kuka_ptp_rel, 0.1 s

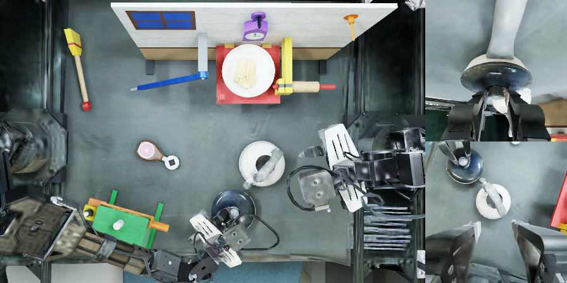R joints 6 -34 34 1 66 -13, -34 -208 239, -4 39 -92, 94 32 9, 40. L joints -31 40 -15 46 60 -94, -172 -70 58, 44 -50 -74, 76 65 2, 26. Camera 1 2 868, 2 -2 -100, 1 -100 2

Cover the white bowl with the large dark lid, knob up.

R: GRIP(40.9)
L: PTP_REL {A1 0.57, A2 -2.56, A3 0.76, A4 -0.67, A5 0.91, A6 1.76}
L: GRIP(0.0)
